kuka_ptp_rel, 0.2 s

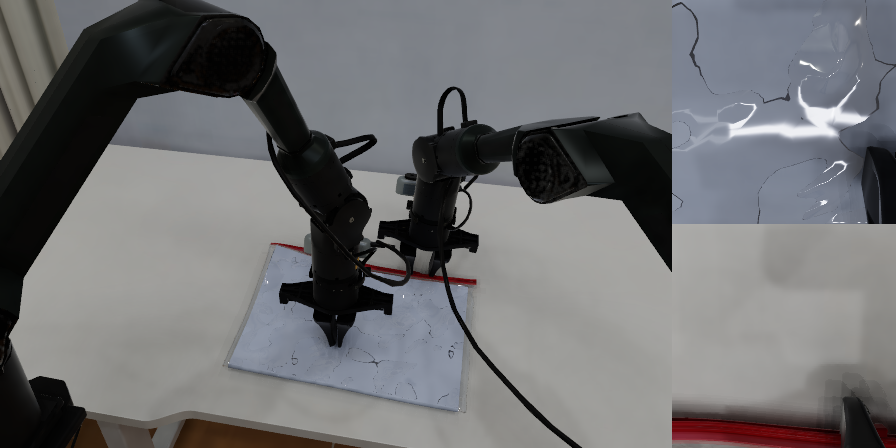R joints 31 161 -124 -2 48 31, 457 -32 15, 13 6 -99, 5 -100 -5, 24. L joints -39 138 -71 7 25 -48, 291 69 21, 0 -1 -100, 4 -100 0, 0. Camera -227 -35 635, 77 15 -62, 20 -98 0

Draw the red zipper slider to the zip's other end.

R: PTP_REL {A1 -0.73, A2 -0.40, A3 1.41, A4 -0.11, A5 -0.31, A6 -0.50}
R: GRIP(23.6)
